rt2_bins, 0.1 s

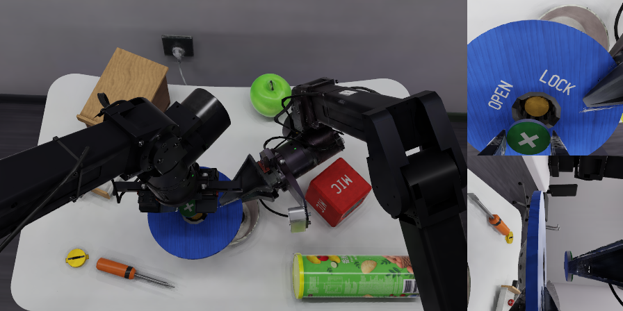R 289 -6 127, -51 85 -15, -5 14 99, 8. L 267 53 158, 5 -12 -99, -4 -99 12, 29. Camera 7 0 865, 43 -2 -90, 0 -100 2

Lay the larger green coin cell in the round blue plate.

0 128 128 128 128 128 128 255 128 127 126 128 128 128 199
